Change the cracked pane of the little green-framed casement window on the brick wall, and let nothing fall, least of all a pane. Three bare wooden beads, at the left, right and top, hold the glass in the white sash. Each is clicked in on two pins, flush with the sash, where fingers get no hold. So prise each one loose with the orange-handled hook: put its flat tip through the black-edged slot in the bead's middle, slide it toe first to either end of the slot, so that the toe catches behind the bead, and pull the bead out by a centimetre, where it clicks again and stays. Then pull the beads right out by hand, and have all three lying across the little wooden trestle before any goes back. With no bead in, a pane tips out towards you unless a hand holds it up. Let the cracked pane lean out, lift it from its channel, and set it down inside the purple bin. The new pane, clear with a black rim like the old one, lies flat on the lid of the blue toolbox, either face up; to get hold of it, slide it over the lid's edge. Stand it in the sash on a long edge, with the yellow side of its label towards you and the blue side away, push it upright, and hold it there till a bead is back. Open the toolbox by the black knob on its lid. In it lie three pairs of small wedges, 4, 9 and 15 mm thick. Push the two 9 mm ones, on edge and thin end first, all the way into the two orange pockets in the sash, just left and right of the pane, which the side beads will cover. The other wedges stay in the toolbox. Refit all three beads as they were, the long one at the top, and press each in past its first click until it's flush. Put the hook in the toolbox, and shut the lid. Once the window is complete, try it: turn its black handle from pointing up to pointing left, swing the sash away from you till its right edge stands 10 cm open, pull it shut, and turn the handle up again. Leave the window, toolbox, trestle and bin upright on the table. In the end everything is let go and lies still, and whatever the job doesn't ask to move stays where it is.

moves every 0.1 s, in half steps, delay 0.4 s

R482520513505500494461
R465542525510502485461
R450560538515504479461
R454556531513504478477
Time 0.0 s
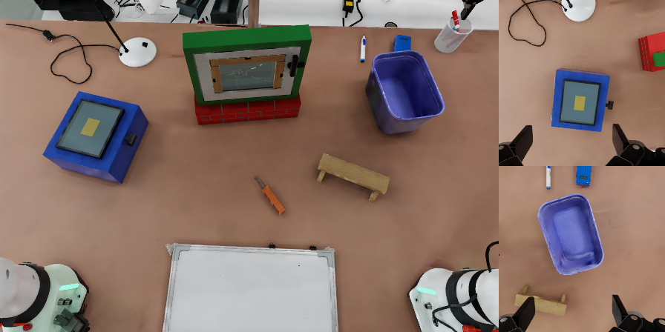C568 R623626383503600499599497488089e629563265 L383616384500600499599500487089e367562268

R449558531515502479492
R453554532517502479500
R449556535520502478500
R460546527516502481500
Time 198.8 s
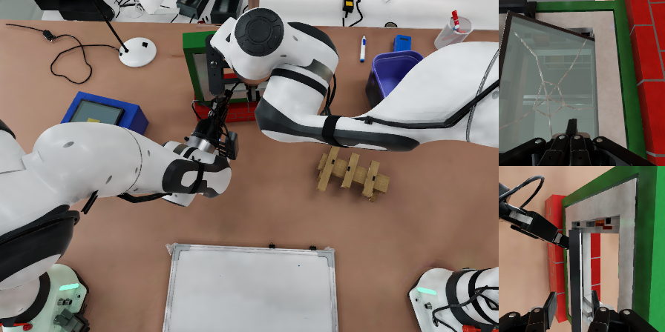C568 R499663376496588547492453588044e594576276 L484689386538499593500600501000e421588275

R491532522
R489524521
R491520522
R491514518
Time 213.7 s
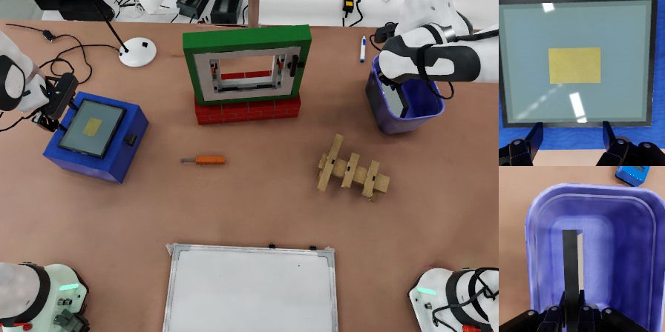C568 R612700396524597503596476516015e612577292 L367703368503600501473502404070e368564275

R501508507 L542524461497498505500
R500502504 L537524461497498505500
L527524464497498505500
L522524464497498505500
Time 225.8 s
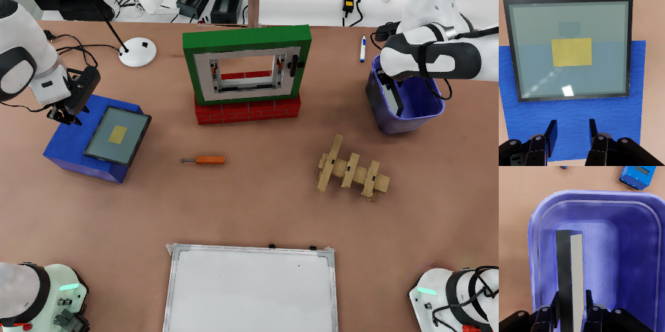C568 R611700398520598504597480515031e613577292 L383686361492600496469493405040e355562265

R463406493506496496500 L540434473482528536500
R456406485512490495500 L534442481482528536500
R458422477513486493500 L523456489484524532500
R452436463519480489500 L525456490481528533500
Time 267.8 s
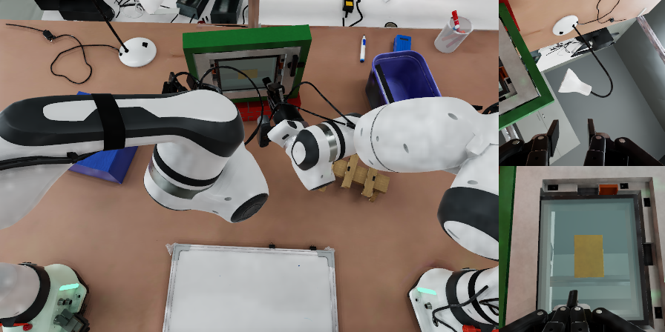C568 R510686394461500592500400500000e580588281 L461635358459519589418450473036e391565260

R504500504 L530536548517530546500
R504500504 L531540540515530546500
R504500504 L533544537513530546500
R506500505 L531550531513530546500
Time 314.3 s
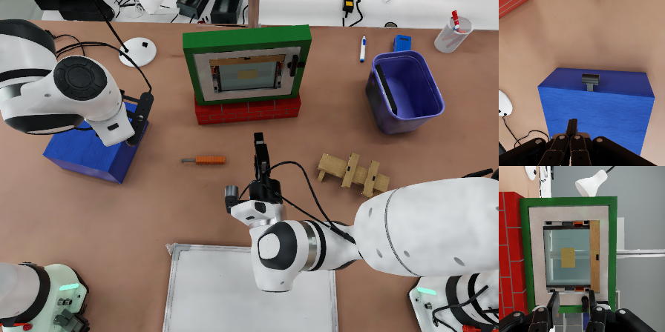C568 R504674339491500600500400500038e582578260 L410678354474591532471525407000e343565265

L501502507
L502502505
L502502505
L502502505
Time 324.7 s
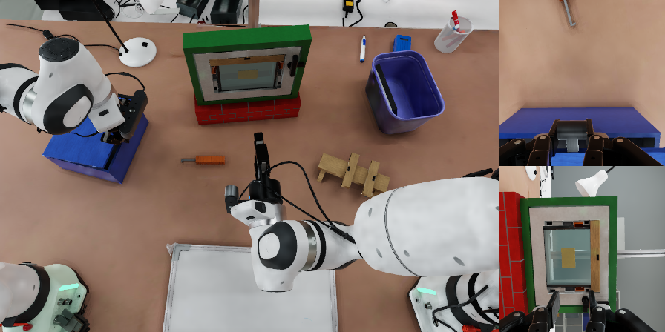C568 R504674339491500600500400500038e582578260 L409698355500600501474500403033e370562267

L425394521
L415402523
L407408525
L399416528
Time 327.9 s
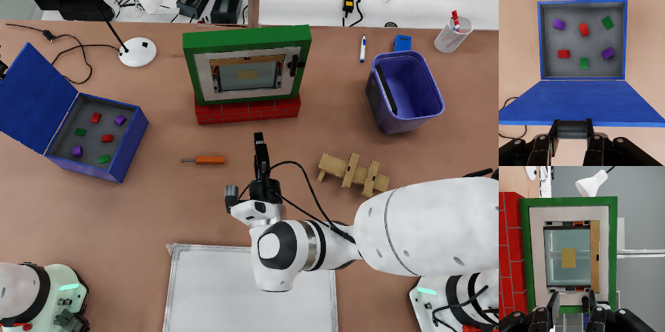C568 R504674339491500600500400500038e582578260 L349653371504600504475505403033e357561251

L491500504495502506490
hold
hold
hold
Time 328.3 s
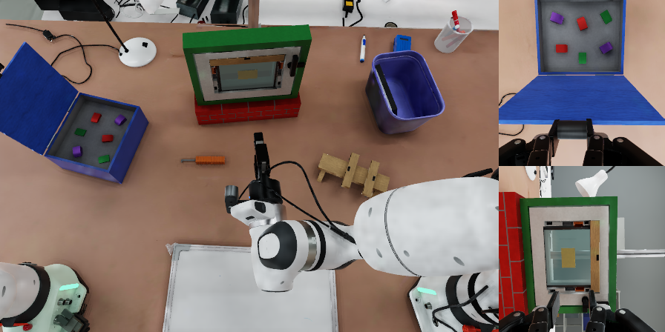C568 R504674339491500600500400500038e582578260 L345653372501600501475501403033e357561254

hold
hold
L499500502504500500514
L500500500504500500513
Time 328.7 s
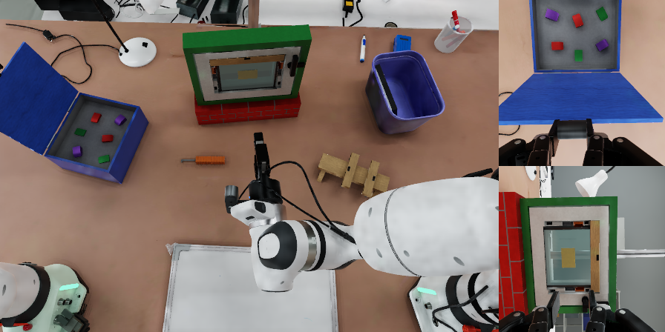C568 R504674339491500600500400500038e582578260 L345653372500600499474499403033e358561255

L500500500504500500513
L504502497503500499507
L510478489
L514452485
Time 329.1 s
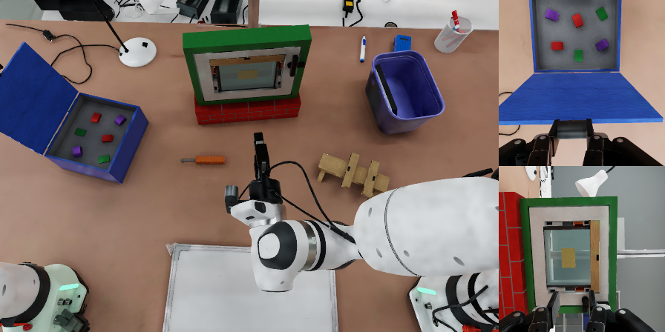C568 R504674339491500600500400500038e582578260 L345653372499600499474499403039e358561255

L543444477
L568444467
L574458463
L588484454498494495500
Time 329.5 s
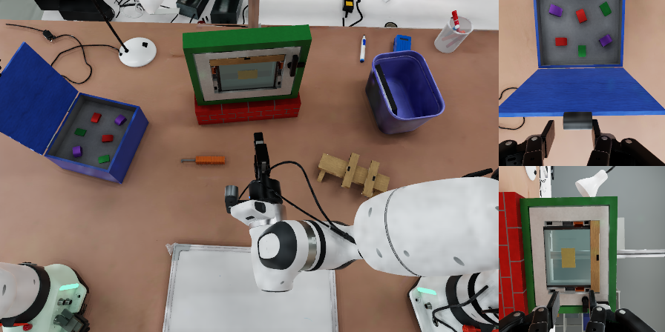C568 R504674339491500600500400500038e582578260 L344650374498600501474500404046e358561255

L594504451498492495500
L597518448498492495500
L595544444496490494500
L586564444498486495500
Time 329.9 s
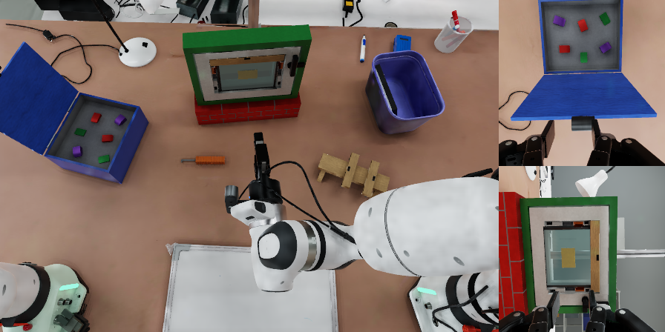C568 R504674339491500600500400500038e582578260 L351643374498600501472501404046e359561253

L579580450499482493500
L560566456501484494500
L555572456501484494500
L554574460502482492500
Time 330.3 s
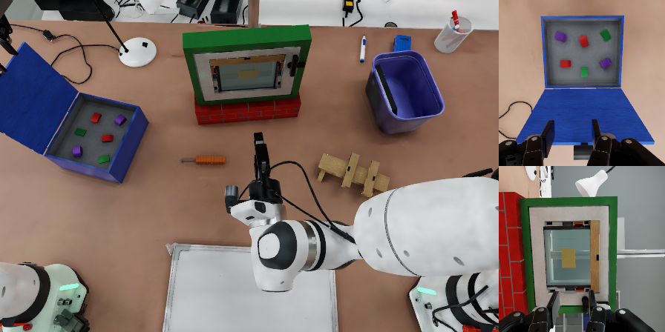C568 R504674339491500600500400500038e582578260 L363646371497600500476499403046e360561251

L558586460502480492500
L551574461499484493500
L553578461499482493500
L555584465499480493500
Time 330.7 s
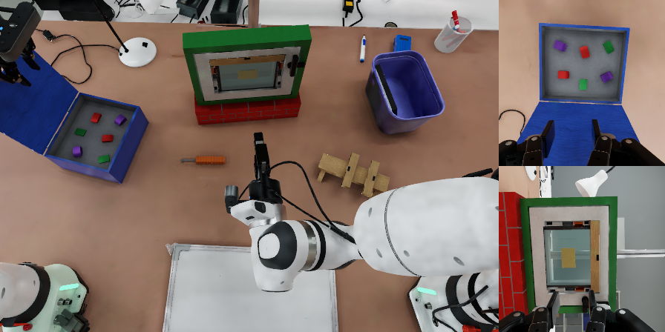C568 R504674339491500600500400500038e582578260 L369655369497600500482499402046e361561251

L561594468499478493500
L553582470497482492500
L555586469497482492500
L554588471497480492500
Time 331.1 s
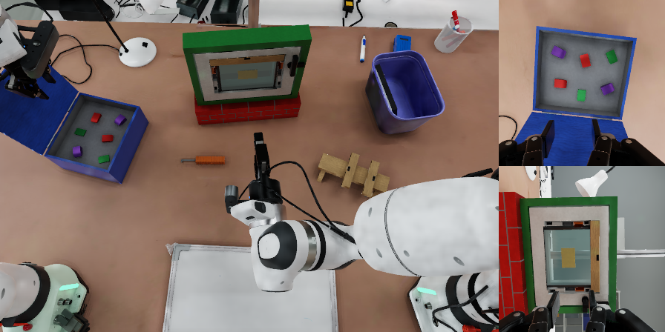C568 R504674339491500600500400500038e582578260 L374665366497600501488501401046e361561252

L560596469497476492500
L554582469497480492500
L551586469497480492500
L546582469497482492500
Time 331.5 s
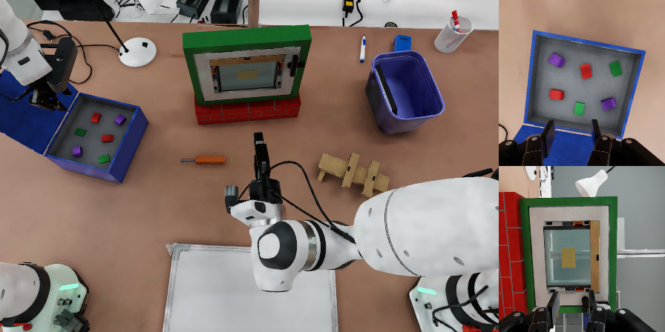C568 R504674339491500600500400500038e582578260 L379676365496600501494501400046e363561255

L542580469497482492500
L539574470496482491500
L531566473496486491500
L526556475497488492500
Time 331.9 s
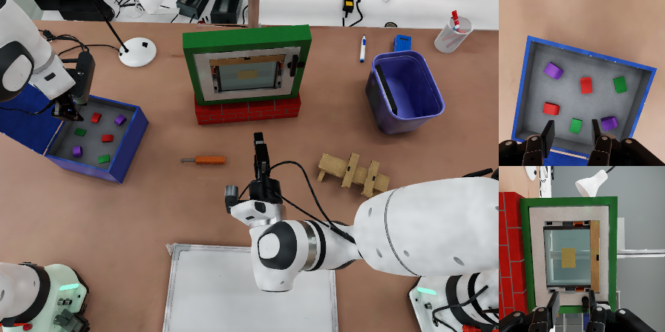C568 R504674339491500600500400500038e582578260 L385687363496600502501502400046e365561261

L521548477497488492500
L520540474497490492500
L518536473496490494500
L518532473496490494500
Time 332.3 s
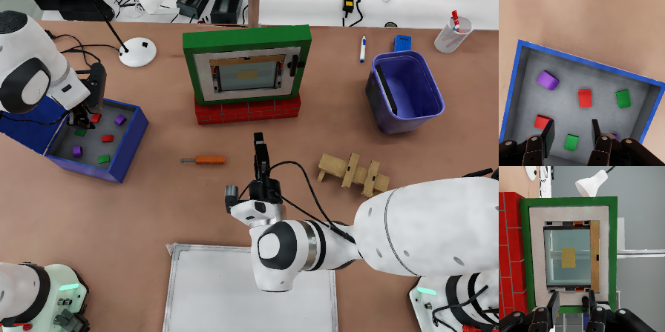C568 R504674339491500600500400500038e582578260 L387695363497600501504501400046e367562266

L518532473496490494500
L517532475497490492500
L517528475499490493500
L515524474499490493500
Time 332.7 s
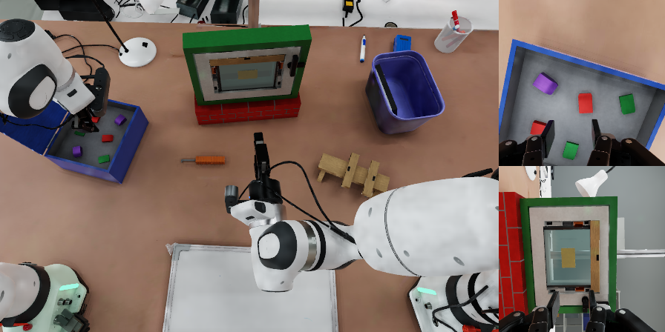C568 R504674339491500600500400500038e582578260 L388699363497600501504501400046e368563269

L515518474496490494500
L513514473496490494500
L513512473496490494500
L513512473496490494500
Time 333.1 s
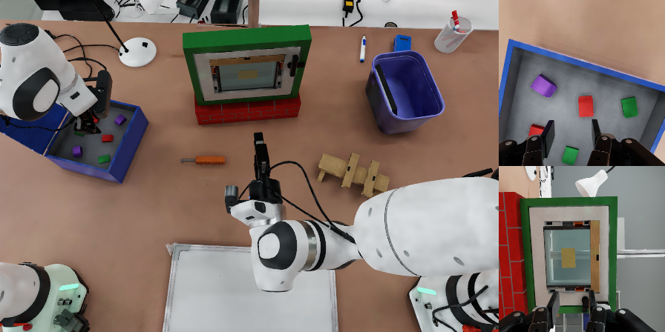C568 R504674339491500600500400500038e582578260 L388702363497600501504501400046e368563271

L512510475498492495500
L508506484499494497500
L503502490
L499496497
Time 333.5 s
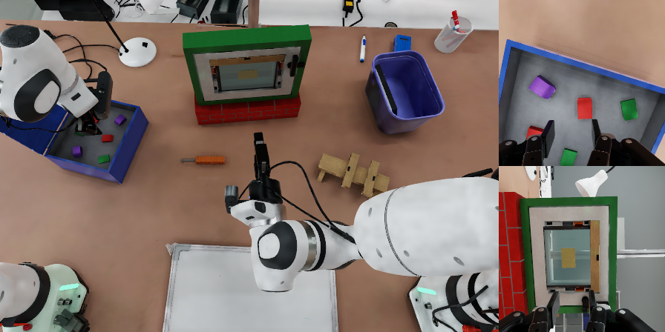C568 R504674339491500600500400500038e582578260 L389703362498600500506500400046e368563271

L497494501
L497494501
L500494500
L500494500
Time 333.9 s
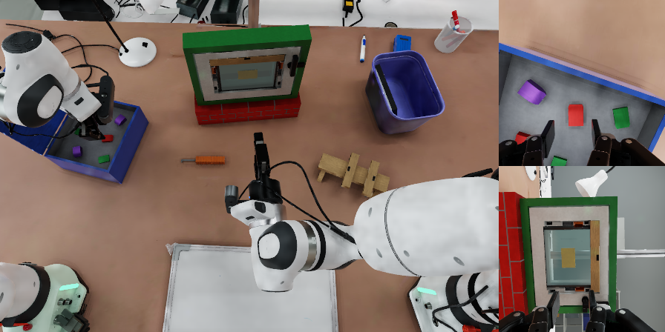C568 R504674339491500600500400500038e582578260 L390704359500600499509499400046e368563271

L501494498
L500494500
L500494500
L499496497
hold
L498500495
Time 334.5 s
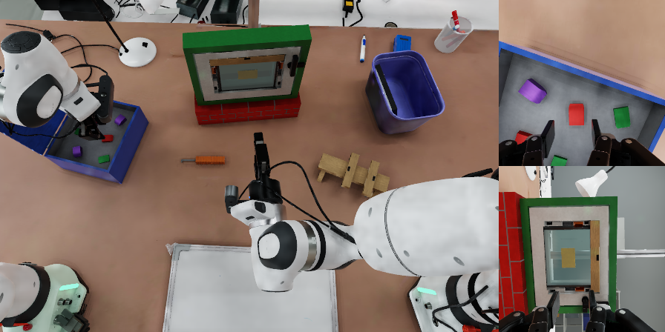C568 R504674339491500600500400500038e582578260 L390704360500600500509500400046e368563271

L498502495
L499502497
L499500497
hold
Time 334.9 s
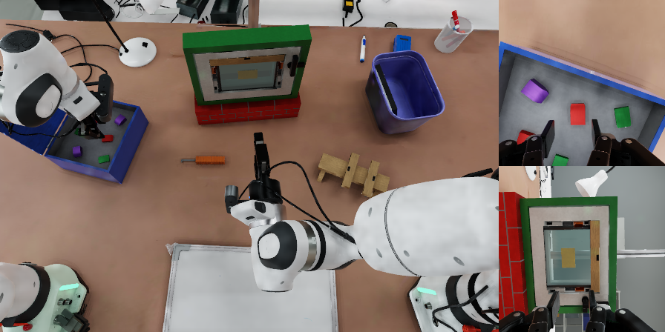C568 R504674339491500600500400500038e582578260 L390703360500600500509500400046e368563270

hold
L508516497500502500490
L514530498500504500490
L516532499500504500491
L513540504
L509544509
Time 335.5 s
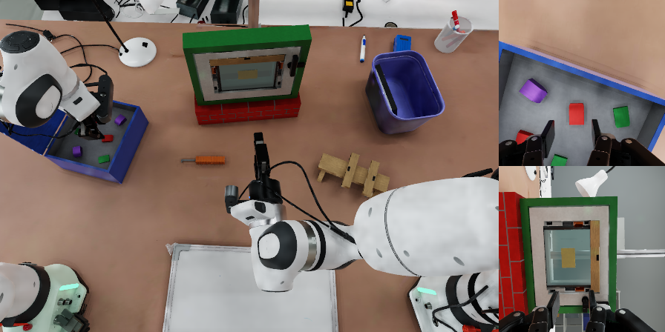C568 R504674339491500600500400500038e582578260 L390704359500600500509500400045e368563270

L507548513
L506548514
L506546514
L506544514
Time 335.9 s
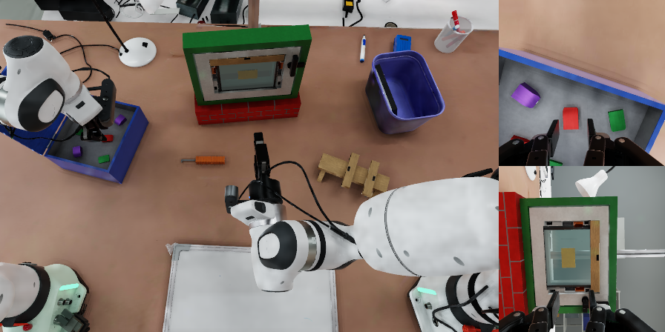C568 R504674339491500600500400500038e582578260 L391705358500600500508500400036e369563271

L506538514
L506538514
L506538514
L506536514
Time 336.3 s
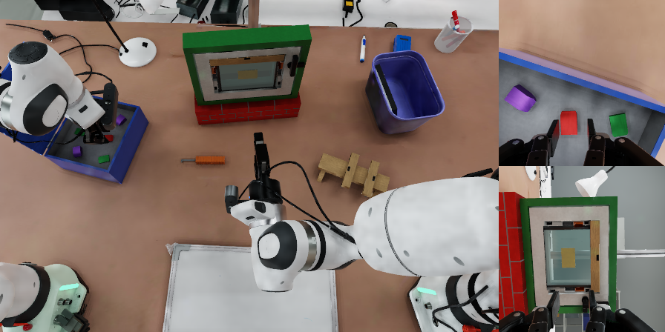C568 R504674339491500600500400500038e582578260 L391709357500600500508500400036e369564273

L506532514
L506528514
L506524514
L506522514
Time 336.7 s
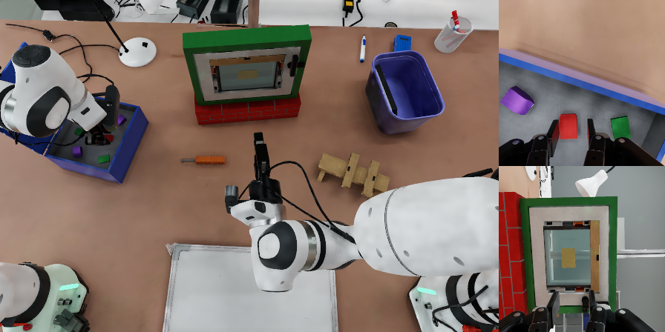C568 R504674339491500600500400500038e582578260 L391711357500600500507500400036e370564275

L505520513
L505516512
L504508511
L502502510
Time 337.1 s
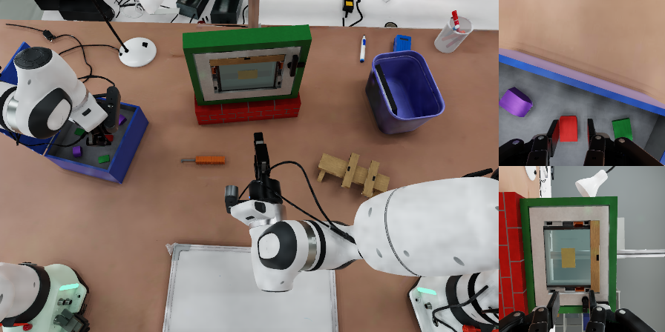C568 R504674339491500600500400500038e582578260 L391713358500600500507500400036e370565277

L499496506
L497496501
L497498496
L496498496
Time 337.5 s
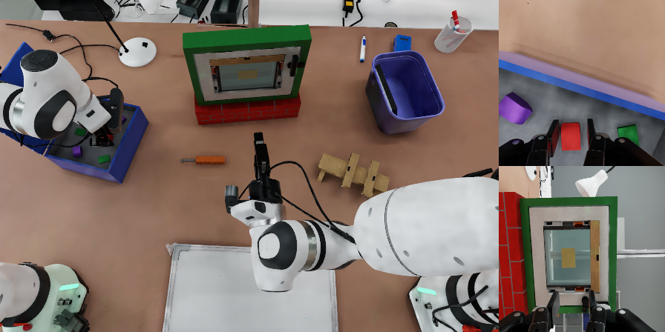C568 R504674339491500600500400500038e582578260 L392715359500600500507500400036e371566279

L496498496
L496498494
L498498495
L499498493
L501498494
L501498494
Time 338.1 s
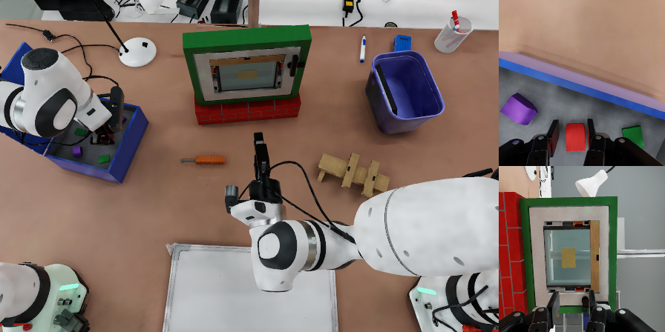C568 R504674339491500600500400500038e582578260 L392715360500600500507500400036e371566280

L500498496
L500498496
L499496497
L499496497
L499496497
L499496497
L499496497
L498496499500500500464
L498496499500500500464
L498496499500500500466
L499498497500500500479
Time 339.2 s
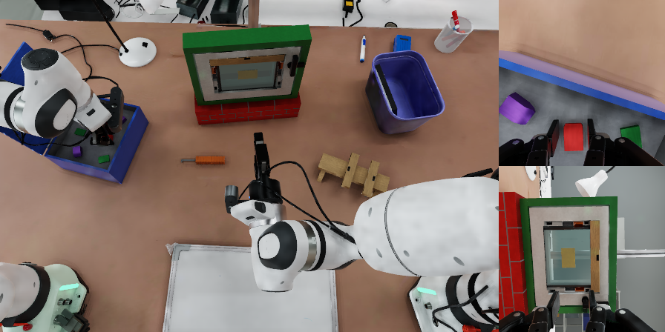C568 R504674339491500600500400500038e582578260 L392715359500600500507500400036e371566280

L501498498500500500479
L501498498500500500479
hold
hold
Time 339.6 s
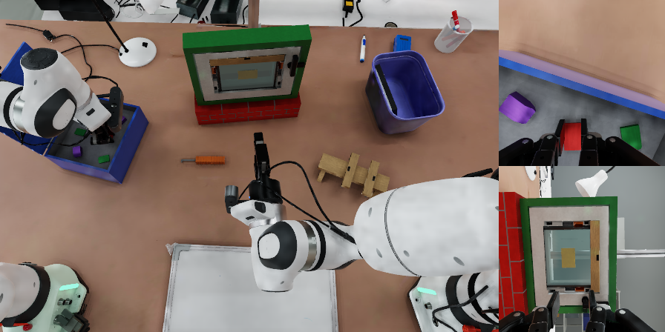C568 R504674339491500600500400500038e582578260 L392715359500600500508500400022e371566279

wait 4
L500470500
L500440500
L502412501
L504392504501500498490
L527380500494492490490
L547376495488486483490
L570386490481480475490
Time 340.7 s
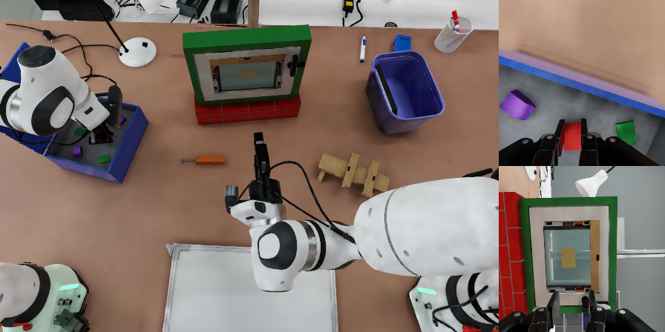C568 R504674339491500600500400500038e582578260 L392710358500600499508499400022e370564275

L586396489478478471490
L593406488476476468490
L596412492474474467490
L595414494473470469490
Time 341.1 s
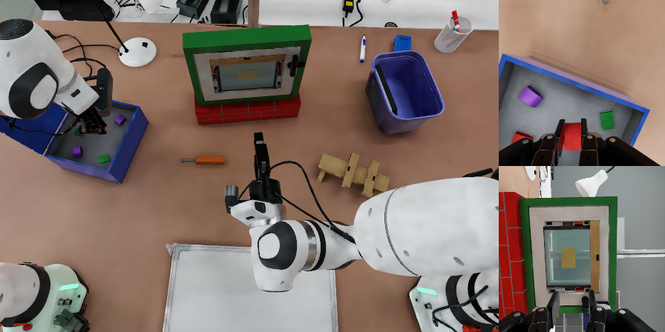C568 R504674339491500600500400500038e582578260 L396692356507600494515493401022e367561264

L592414494473468469490
L592414494473468469490
L590414494473468469490
L589420495473468469490
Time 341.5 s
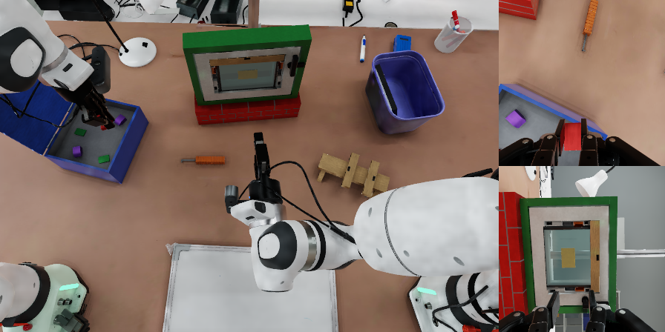C568 R504674339491500600500400500038e582578260 L411677351526595482525476406021e365561258

L588426499471468468490
L586440502471468468490
L585452504470466470490
L585468509470466470490
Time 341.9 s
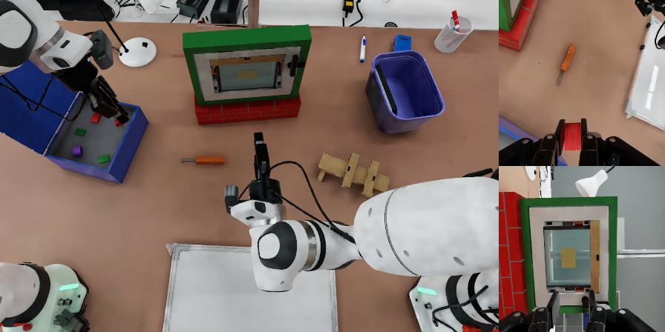C568 R504674339491500600500400500038e582578260 L425664347545585475534457416021e365561257

L586480511470466470490
L584498515470466471490
L583516517470466471490
L581534525470466471490
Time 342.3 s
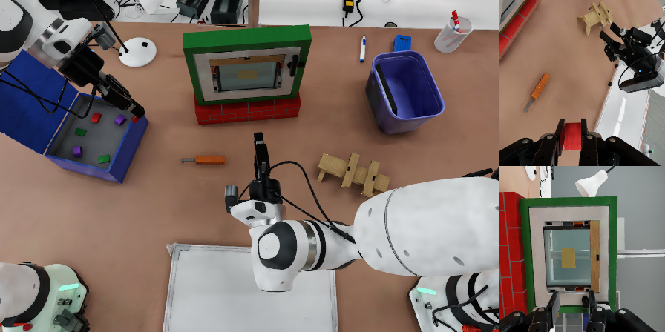C568 R504674339491500600500400500038e582578260 L440654345564571472537439430021e365561257

L583546530469466473490
L583560535470466474490
L584570537470466474490
L586580538472468475490
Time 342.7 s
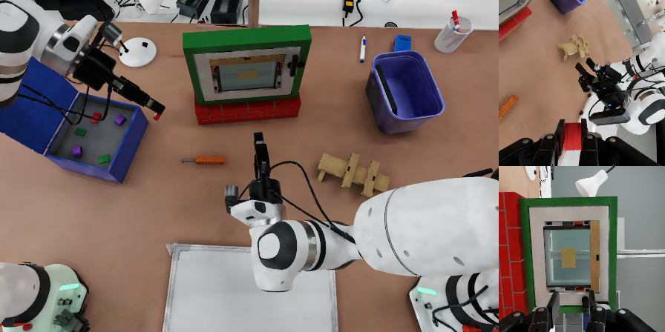C568 R504674339491500600500400500038e582578260 L453649343580553473533423446021e366561258

L584588537474468476490
L561578535483476485490
L559580534482476487490
L563578536481474484490
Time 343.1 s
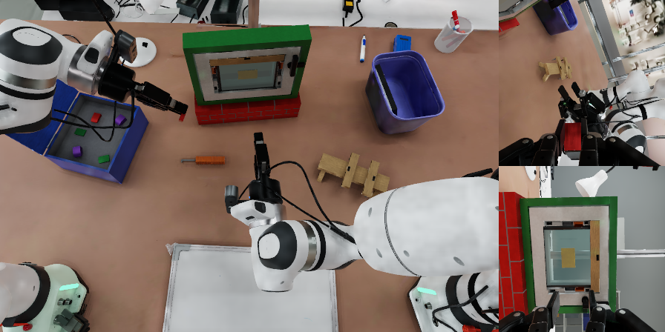C568 R504674339491500600500400500038e582578260 L466652344592534480526410465021e369562264

L551568532486480488490
L559578525483480485490
L567580527480478481490
L554570527485482486490
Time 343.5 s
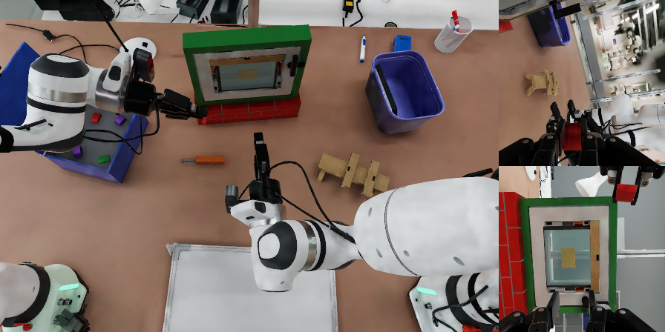C568 R504674339491500600500400500038e582578260 L476658347598520490517404479021e374564272

L560576523484482488490
L560572528486482488490
L564566529487482487490
L553564524491488491490
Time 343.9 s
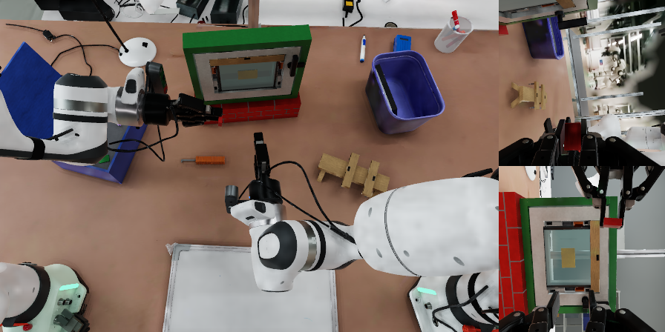C568 R504674339491500600500400500038e582578260 L484663348600508499508401491021e379567279

L549558522495494497490
L542552523
L539544524
L537542520
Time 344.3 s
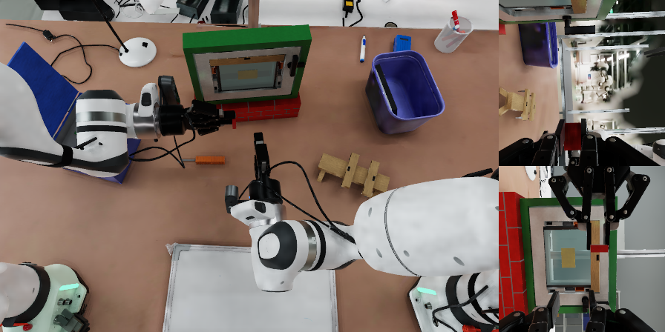C568 R504674339491500600500400500038e582578260 L492667349600500507500400499021e384570284

L535544520500496504490
L531548518499496506490
L532550516501496507490
L531552518501498507490
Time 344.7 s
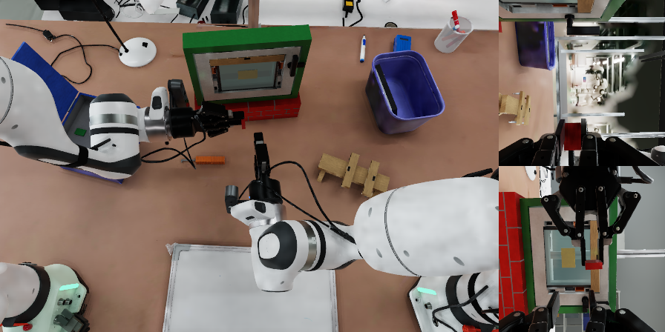C568 R504674339491500600500400500038e582578260 L496667350600497507497400500021e387572287

L527552518500498509490
L521552517500498509490
L516552517500496509490
L513552515500496509490
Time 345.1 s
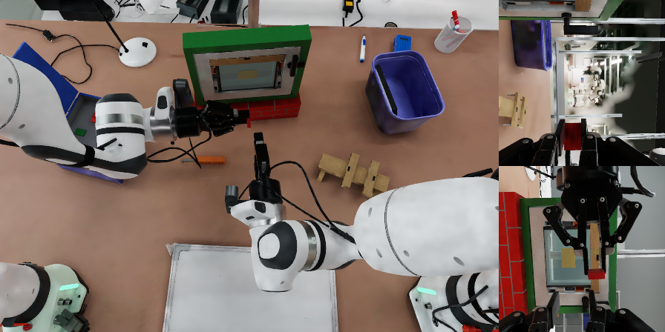C568 R504674339491500600500400500038e582578260 L499667350600496508496400500021e388573288

L513552515502498510490
L511552514502498510490
L511544514501498507490
L508532511
